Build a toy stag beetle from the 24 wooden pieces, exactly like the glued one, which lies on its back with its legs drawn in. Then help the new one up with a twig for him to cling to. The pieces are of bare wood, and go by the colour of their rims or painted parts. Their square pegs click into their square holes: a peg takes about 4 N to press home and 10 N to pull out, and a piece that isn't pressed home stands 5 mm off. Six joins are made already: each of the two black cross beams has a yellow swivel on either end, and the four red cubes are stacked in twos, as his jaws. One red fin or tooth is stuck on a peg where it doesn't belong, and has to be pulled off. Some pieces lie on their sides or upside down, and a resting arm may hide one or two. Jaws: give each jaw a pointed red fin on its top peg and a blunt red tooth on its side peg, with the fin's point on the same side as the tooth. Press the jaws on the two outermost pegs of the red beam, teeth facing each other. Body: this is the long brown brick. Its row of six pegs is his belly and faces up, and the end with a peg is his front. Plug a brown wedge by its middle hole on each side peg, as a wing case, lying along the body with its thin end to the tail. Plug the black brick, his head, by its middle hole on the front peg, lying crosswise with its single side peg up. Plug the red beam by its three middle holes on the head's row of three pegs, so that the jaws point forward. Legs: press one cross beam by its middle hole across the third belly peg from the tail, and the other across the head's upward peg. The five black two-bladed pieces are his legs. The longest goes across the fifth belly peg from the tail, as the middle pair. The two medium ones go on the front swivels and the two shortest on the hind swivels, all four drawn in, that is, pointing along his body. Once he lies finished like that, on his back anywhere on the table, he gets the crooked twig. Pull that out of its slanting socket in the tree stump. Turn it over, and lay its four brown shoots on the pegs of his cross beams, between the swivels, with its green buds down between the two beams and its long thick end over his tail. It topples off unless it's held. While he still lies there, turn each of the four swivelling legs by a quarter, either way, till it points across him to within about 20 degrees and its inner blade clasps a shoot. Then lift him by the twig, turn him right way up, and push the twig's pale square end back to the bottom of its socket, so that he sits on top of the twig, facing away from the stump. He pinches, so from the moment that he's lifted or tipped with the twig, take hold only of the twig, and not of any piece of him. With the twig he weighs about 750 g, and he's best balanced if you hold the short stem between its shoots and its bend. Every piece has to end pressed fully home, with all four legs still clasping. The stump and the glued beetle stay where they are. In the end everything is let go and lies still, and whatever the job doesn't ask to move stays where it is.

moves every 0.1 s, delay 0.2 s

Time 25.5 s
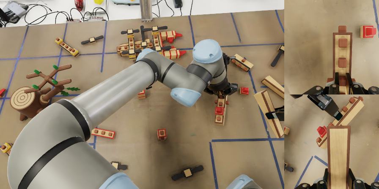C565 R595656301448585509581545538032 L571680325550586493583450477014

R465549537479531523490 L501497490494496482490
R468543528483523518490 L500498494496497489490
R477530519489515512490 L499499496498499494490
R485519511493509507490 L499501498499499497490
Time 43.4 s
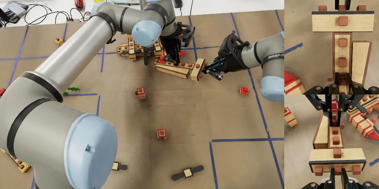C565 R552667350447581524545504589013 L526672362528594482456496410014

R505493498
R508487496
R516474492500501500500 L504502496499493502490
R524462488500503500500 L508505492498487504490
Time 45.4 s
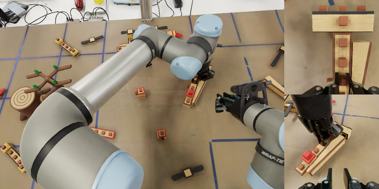C565 R558664317488573567599500517021 L546683343505600497596494472014

R480536491503511500500 L512510488501477504490
R488522494502506500500 L508507493501486502490
R494512496501503500500 L504505496500492501490
R497505498 L502504498500496501490
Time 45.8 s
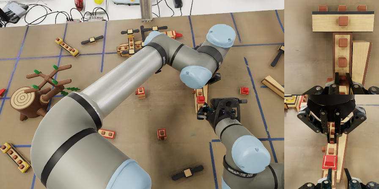C565 R552676315498571570600500503021 L550685340502600499600498498014

R499502498 L501503499
L500503500
L499503500
L499502500
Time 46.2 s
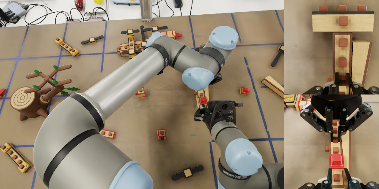C565 R551677314499571570600500502021 L551686339501600500600499502014

hold
hold
hold
hold
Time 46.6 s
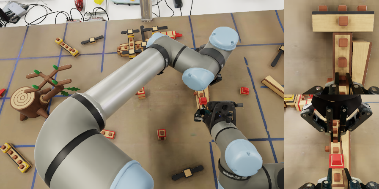C565 R551677314499571570600500502021 L551686339501600499600499502014

hold
L500505500
L500509500
L500511500
L500512500
L500509500
L500506500
L500504500
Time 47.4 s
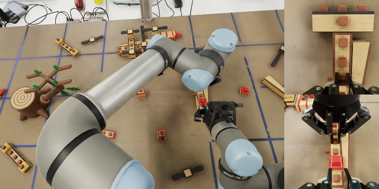C565 R551677314499571570600500502021 L551689339501600499600499502014

L500502500
hold
hold
hold
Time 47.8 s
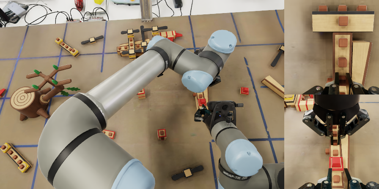C565 R551677314499571570600500502021 L551689339501600499600499502014

hold
R500505504500500500525
R500509508500500500524
R499517516500500500524
R499524523500500500524
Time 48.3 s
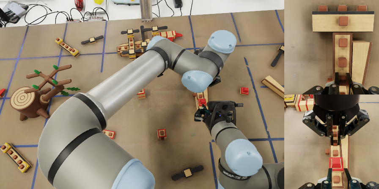C565 R551678314499571570600500502021 L551690339501600499600499502014

R499526526500500500511
R499527526
R499523522
R500519518
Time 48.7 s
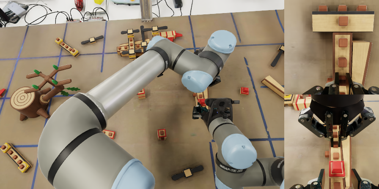C565 R551683320499571570600500502046 L551690339501600499600499502014

R500513512
R500508507
R500504504
R500502502
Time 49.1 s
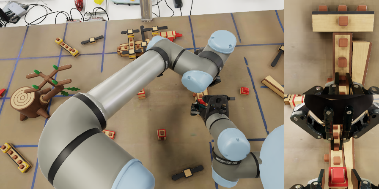C565 R551687324499571570600500502046 L551690339501600499600499502014

hold
hold
hold
hold
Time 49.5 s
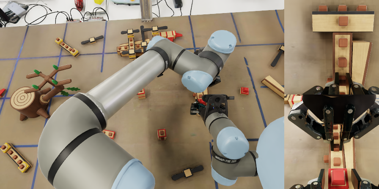C565 R551688324499571570600500502046 L551690339501600499600499502014

R500499499500501501460
R500499499500501501460
R500499499500501501460
hold
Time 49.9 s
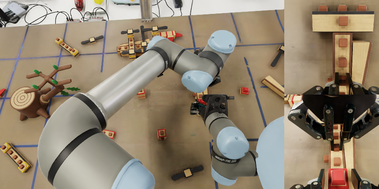C565 R551688324499571570600500502046 L551690339501600499600499502014

R500500499500500500468
R500500500500500500470
R500500500500500500470
R500500500500499500470
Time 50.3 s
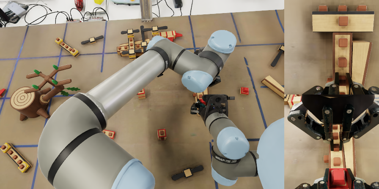C565 R551688324499571570600501501031 L551690339501600499600499502014

R500499500
R500497500
R500494500
R500492500
R500487500
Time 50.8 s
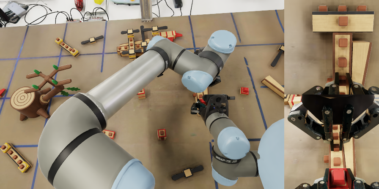C565 R551687324498571570600501502031 L551689339501600499600499502014

R499484500
R499486500 L499502500
R499489500 L499504500
R499495500 L499504500
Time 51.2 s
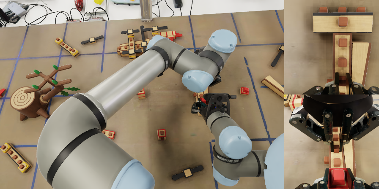C565 R551684324498571570600501502031 L551689339501600500600499502014

R499497500 L499504500
L499504499
L499503499
L499502499
